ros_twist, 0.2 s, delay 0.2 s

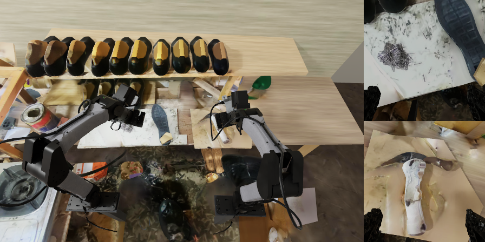R 363 -269 145, 53 5 -85, 26 -96 11, 94. L 332 174 156, 40 -7 -92, -18 -98 -1, 94. Camera -159 -49 917, 54 0 -84, 2 -100 2

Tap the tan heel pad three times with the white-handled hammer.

right_twist: {linear: {x: 0.000, y: 0.000, z: 0.000}, angular: {x: 0.01, y: 0.00, z: -0.02}}
right_gripper: {position: 0.094}
left_twist: {linear: {x: 0.000, y: 0.000, z: 0.000}, angular: {x: 0.00, y: 0.00, z: 0.00}}
left_gripper: {position: 0.094}
